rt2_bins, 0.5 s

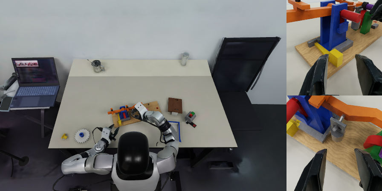R 349 -5 93, 47 51 -72, 74 -67 1, 35. L 266 132 78, 87 -47 -18, -47 -88 0, 33. Camera -180 -18 1068, 57 -2 -82, 0 -100 2

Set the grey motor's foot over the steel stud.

0 117 85 136 149 104 60 13 128 128 128 128 128 128 146
